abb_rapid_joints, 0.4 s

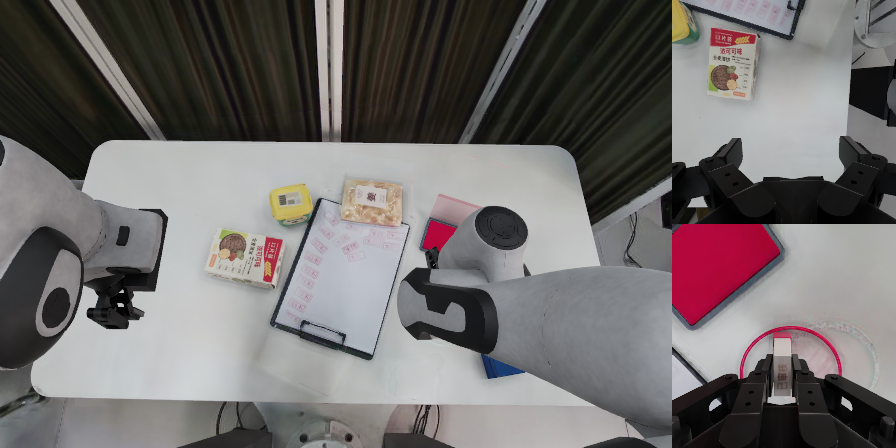R joints 6 5 -3 -157 2 163 11, 394 -233 47, 1 1 -100, -83 -56 -1, 14. L joints 1 -41 1 -155 1 113 46, 326 261 299, 0 1 -100, -100 -1 0, 85. Camera 176 -21 888, 38 1 -92, 2 -100 0
T_ROB_R: MoveAbsJ [5.5,5.4,-2.8,-157.5,2.1,163.4,11.3], vmax, fine, tool0;
T_ROB_R: g_MoveTo 14.5;
T_ROB_L: MoveAbsJ [1.0,-41.5,0.7,-154.5,0.9,112.9,45.5], vmax, fine, tool0;
T_ROB_L: g_MoveTo 84.9;

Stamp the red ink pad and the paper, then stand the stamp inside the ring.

T_ROB_R: MoveAbsJ [5.6,-0.4,-3.4,-157.4,0.2,157.0,12.5], vmax, fine, tool0;
T_ROB_R: g_MoveTo 0.0;
